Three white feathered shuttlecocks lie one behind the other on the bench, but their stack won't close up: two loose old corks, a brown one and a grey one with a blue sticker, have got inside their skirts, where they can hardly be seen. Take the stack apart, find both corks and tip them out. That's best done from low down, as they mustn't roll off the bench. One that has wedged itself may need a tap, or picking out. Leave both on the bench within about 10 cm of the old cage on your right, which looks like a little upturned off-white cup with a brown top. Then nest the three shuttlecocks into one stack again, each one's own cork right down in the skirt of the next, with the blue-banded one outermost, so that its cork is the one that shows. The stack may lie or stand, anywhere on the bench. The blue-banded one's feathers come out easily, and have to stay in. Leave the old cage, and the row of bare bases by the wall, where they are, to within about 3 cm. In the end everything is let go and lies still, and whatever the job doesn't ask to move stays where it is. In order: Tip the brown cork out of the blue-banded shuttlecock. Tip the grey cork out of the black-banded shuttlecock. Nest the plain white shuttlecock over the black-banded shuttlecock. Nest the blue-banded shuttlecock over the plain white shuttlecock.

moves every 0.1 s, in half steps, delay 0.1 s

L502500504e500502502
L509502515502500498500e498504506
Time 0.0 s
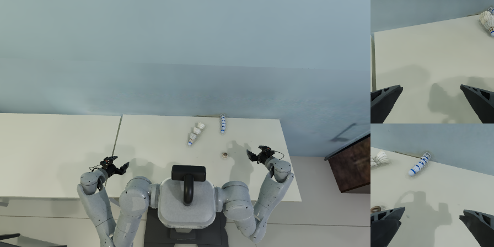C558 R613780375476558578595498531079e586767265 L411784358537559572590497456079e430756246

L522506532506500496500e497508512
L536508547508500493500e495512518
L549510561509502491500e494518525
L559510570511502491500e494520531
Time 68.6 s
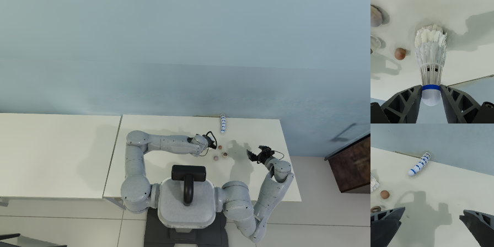C558 R613780375476558578595498531079e586767265 L548786395541574553421500562022e442728358

L496504494498500502525
L498498496498500500516
L498494496
L493488492500502500534
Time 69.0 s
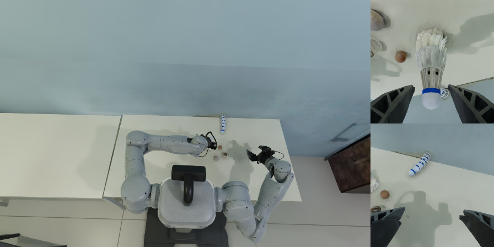C558 R613780375476558578595498531079e586767265 L548787394541575552421500561045e442728358

L489480487500502502534
L489476485500500500520
L491476485
L489478485
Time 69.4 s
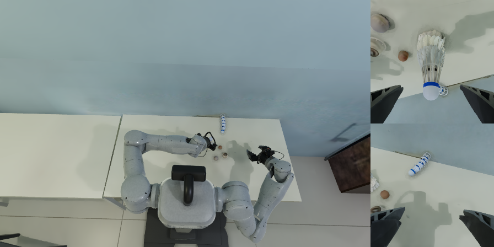C558 R613780375476558578595498531079e586767265 L545783392540576552421500562078e440726358

L489476487
L489476485
L493484490
L500494496
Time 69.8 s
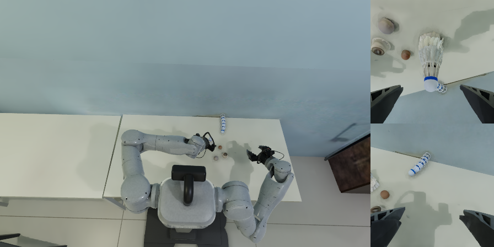C558 R613780375476558578595498531079e586767265 L543779389541575552421500562078e437725358

hold
hold
hold
hold
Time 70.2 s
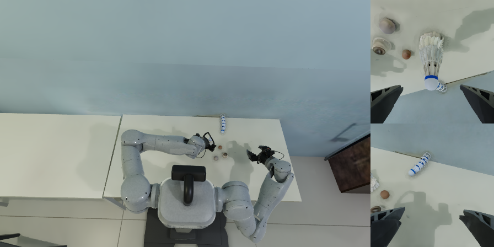C558 R613780375476558578595498531079e586767265 L543778389541575552421500562078e437725358

hold
hold
hold
hold
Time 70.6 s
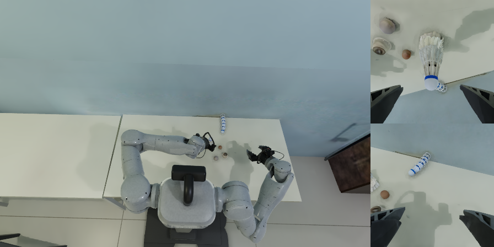C558 R613780375476558578595498531079e586767265 L543778389541575552421500562078e437725358

hold
hold
hold
hold
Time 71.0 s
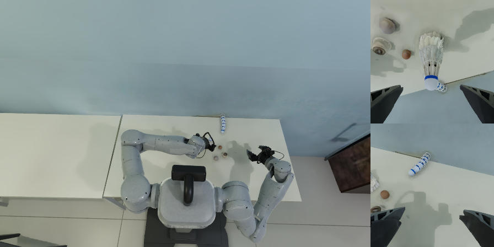C558 R613780375476558578595498531079e586767265 L543778389541575552421500562078e437725358

done
